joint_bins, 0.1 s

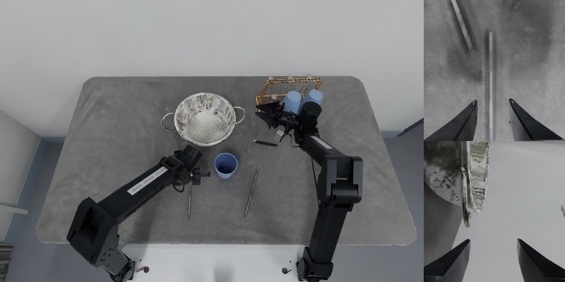R joints -3 129 85 38 -69 -101, 546 -168 151, 39 92 -6, -2 8 100, 43. L joints -34 103 70 -45 -3 -35, 305 98 36, 16 -9 -98, 1 -100 9, 29. Camera 65 6 870, 44 1 -90, 0 -100 -1

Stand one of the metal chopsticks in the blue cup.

128 128 128 128 128 128 109 128 129 126 131 128 128 77
